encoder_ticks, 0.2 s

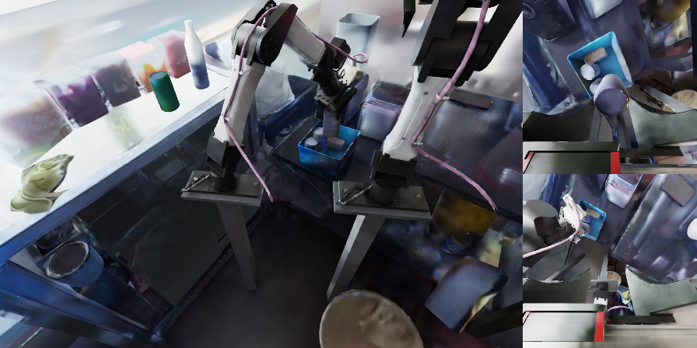R joints -12 85 111 -87 -5 -10, 274 -259 586, 49 -2 -87, -1 -100 1, 70. L joints -37 122 83 -19 8 10, 375 -100 282, 34 -42 -84, -77 -64 1, 64. Camera -423 -3 818, 65 16 -74, 16 -98 -7
1914,3012,3309,1057,1992,1934,70,1624,3437,2988,1836,2134,2163,64

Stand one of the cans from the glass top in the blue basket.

1914,3012,3309,1057,1992,1934,70,1624,3440,2988,1838,2133,2162,22
